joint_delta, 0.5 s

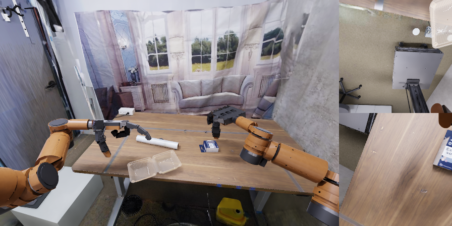R joints 145 -71 45 65 -18 -43 -123, 814 -291 180, -5 0 -100, -93 37 5, 117, tips -94 -57 162, -152 -180 144, -129 -202 140, -37 -90 43, -19 -109 36. L joints -127 -81 -141 56 -69 -105 -116, 603 224 224, -64 -15 -76, 60 -71 -36, 151, tips -95 46 167, -184 208 114, -160 232 110, -37 91 42, -18 109 35. Torso joints 584. Base. Camera 87 -1 695, 88 0 -47, 0 -100 1

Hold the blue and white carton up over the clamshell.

R500500500500500500500499t500500500i499499500m499499500r500500500l500500500 Lt500500500i501500501m500500501r500500499l500500500 B525502509
